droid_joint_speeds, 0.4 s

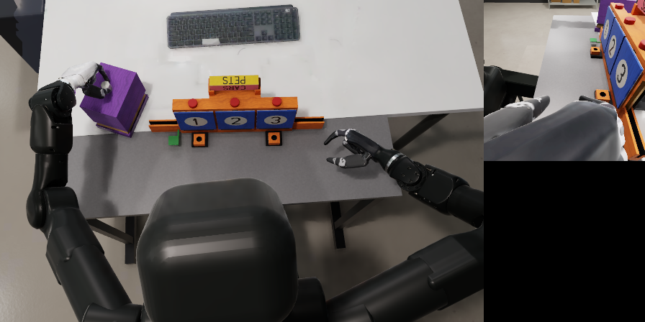R joints -68 -82 106 -12 57 -15 -10, 389 -238 167, -7 89 -45, 100 8 0, 35, tips -22 88 168, -23 142 175, -27 102 120, -46 104 116, -64 103 111. L joints -58 40 -17 30 31 11 -52, 585 325 167, 7 -40 -92, 99 15 1, 21, tips -5 93 164, -5 136 174, 7 100 122, 26 105 118, 44 108 116. Camera 55 -34 1146, 31 1 -95, -2 -100 -2

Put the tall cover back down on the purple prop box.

[0.00, 0.00, 0.00, 0.00, 0.00, 0.00, 0.00, 0.59, 0.000, 0.000, 0.000, 0.000, 0.000, 0.000, 0.000, 0.000, 0.000, 0.000, 0.000, 0.000, 0.000, 0.000, 0.000, 0.00, -0.01, 0.00, 0.04, 0.00, -0.03, 0.02, 1.00, 0.000, 0.000, 0.000, 0.000, 0.000, 0.000, 0.000, 0.000, 0.000, 0.000, 0.000, 0.000, 0.000, 0.000, 0.000]
